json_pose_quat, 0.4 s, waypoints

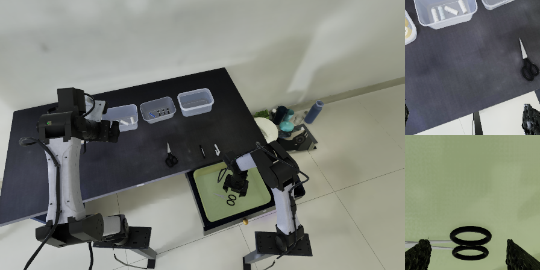R 235 -144 -114, -18 4 -98, -32 -95 2, 63. L 278 352 316, 51 0 -86, -2 -100 -1, 94. Camera -138 17 960, 55 0 -84, 3 -100 2
{"right": {"position": [0.235, -0.144, -0.114], "rotation": [0.006, -0.983, 0.160, 0.092], "gripper": 0.063}, "left": {"position": [0.278, 0.352, 0.316], "rotation": [0.005, -0.965, 0.011, -0.263], "gripper": 0.094}}

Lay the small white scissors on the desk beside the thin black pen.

{"right": {"position": [0.229, -0.144, -0.137], "rotation": [0.007, -0.983, 0.157, 0.090]}}
